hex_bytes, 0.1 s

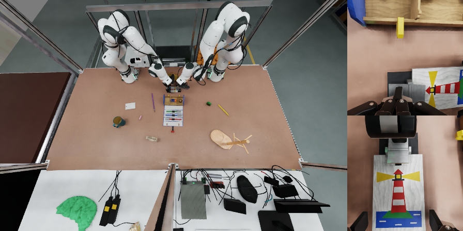R -64 1031 695, 26 96 -1, -4 0 -100, 88. L 49 1015 689, -21 98 1, -98 -21 4, 0. Camera 1039, -2 94 33, 100 2 0

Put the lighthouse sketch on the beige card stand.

800800800800800800025800800800800800800FFF
